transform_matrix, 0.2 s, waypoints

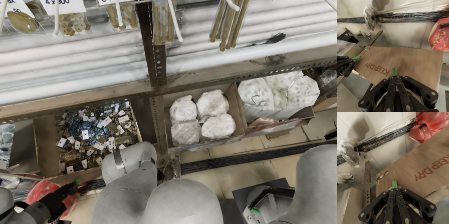R 290 156 114, 48 15 -86, 22 93 29, 0. L 268 383 115, 58 -48 -66, 15 86 -50, 0. Camera 100 -10 1002, 43 -10 -90, -22 -98 0
right matrix: -0.848 0.218 0.483 0.290 0.326 0.933 0.152 0.156 -0.417 0.287 -0.862 0.114; gripper: 0.000
left matrix: -0.803 0.150 0.577 0.268 -0.187 0.856 -0.483 0.383 -0.566 -0.495 -0.659 0.115; gripper: 0.000

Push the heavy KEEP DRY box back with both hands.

right matrix: -0.846 0.219 0.486 0.308 0.329 0.932 0.154 0.159 -0.419 0.291 -0.860 0.121
left matrix: -0.802 0.158 0.575 0.289 -0.172 0.862 -0.476 0.388 -0.571 -0.481 -0.665 0.120
